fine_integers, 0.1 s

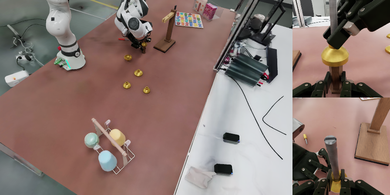R 379 -123 114, -9 69 -72, 99 14 2, 19. L 370 -119 33, 90 -29 -32, -30 -95 1, 25. Camera 848 -1136 859, -22 56 -80, 89 45 7
37863,-12268,11361,-16229,-18837,-6783,1948,37020,-11921,3341,23865,-3589,17022,2514

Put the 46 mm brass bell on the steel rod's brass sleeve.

37864,-12270,11360,-16187,-18759,-6815,3993,37021,-11917,3361,23870,-3608,17013,0
